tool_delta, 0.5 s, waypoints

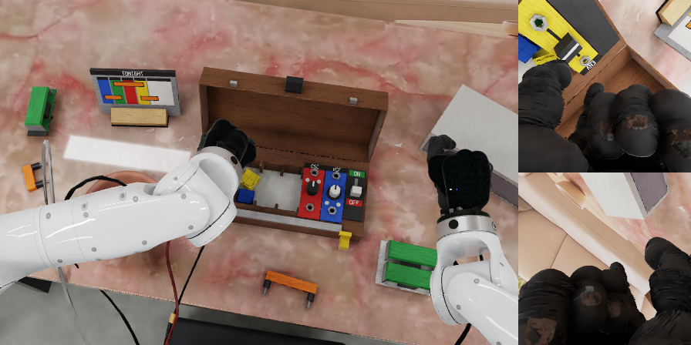R 319 771 338, 5 84 54, -8 54 -84, 35, tips 8 -121 200, 6 -171 199, 8 -122 129, 21 -120 123, 31 -118 111. L -58 840 363, 0 100 0, 16 0 99, 31, tips -9 121 189, -10 168 192, -1 122 126, 9 123 120, 18 125 101. Camera 957, 0 93 38, 100 0 0

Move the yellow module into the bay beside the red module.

R500500500500500500503t500500500i500500500r500500500 L499500550500500500498t500500500i500500500
